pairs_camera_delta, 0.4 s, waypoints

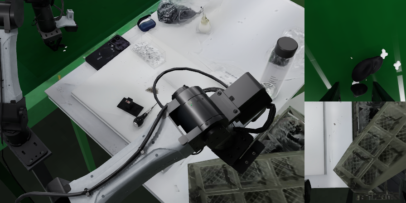R 152 77 740, 33 20 92, 71 59 -39, 98. L -363 -209 1333, -1 57 82, 48 72 -50, 35. Camera 960, 0 -57 -82

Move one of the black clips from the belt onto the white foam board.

L: position x=+0 y=+2 z=+1 rotation rx=-0.4 ry=+0.2 rz=-0.2 grip=-5
